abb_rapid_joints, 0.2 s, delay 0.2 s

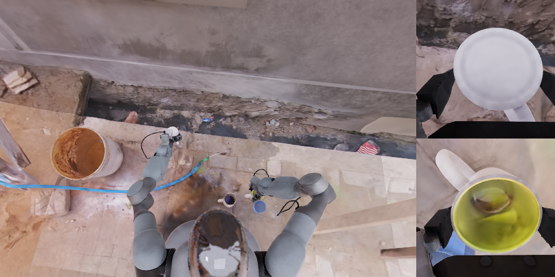R joints 14 52 -113 80 86 -25 4, 346 -293 61, 0 0 -100, 77 -64 0, 81. L joints 13 -69 34 -30 -69 9 -5, 748 297 146, 74 -1 -67, 0 -100 2, 91. Camera 75 22 1609, 40 1 -92, 3 -100 0
T_ROB_R: MoveAbsJ [13.6,52.5,-112.8,79.5,85.6,-25.1,3.7], vmax, fine, tool0;
T_ROB_R: g_MoveTo 80.9;
T_ROB_L: MoveAbsJ [12.9,-68.7,33.9,-29.8,-68.5,8.6,-5.2], vmax, fine, tool0;
T_ROB_L: g_MoveTo 90.9;

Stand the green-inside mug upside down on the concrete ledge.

T_ROB_R: MoveAbsJ [22.8,46.8,-115.2,86.9,88.2,-24.8,-2.0], vmax, fine, tool0;
T_ROB_R: g_MoveTo 39.4;
T_ROB_L: MoveAbsJ [18.4,-55.1,30.9,-57.5,-72.8,15.0,-16.9], vmax, fine, tool0;
T_ROB_L: g_MoveTo 92.2;
